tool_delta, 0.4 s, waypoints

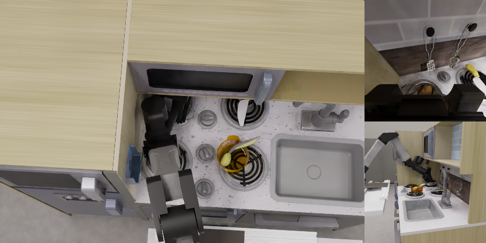R -19 1431 446, 26 46 85, 95 2 -31, 46. Camera 1475, 0 97 26, 100 0 0

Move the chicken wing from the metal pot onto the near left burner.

R501495504498500503499
